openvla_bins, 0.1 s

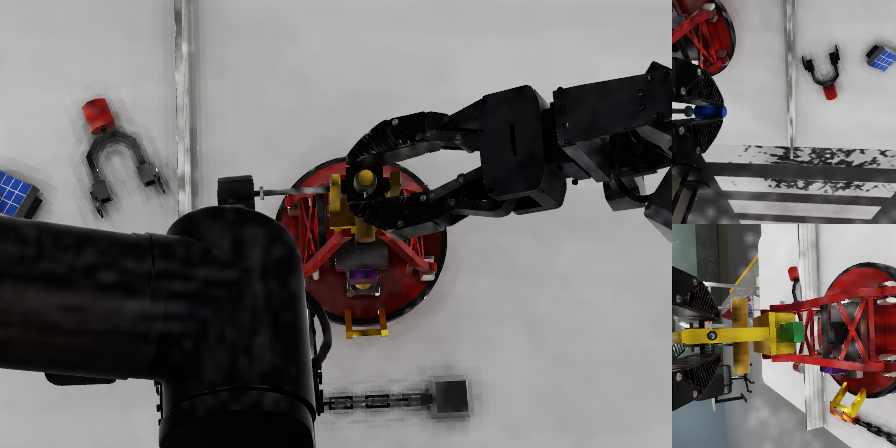R 25 -32 862, -87 17 45, 4 96 -28, 30. L -78 -20 859, -8 -51 86, -3 -86 -51, 11. Camera 1071, 0 -25 -97

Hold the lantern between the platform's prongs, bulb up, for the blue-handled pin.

128 128 128 128 128 128 0 130 128 128 128 128 128 0
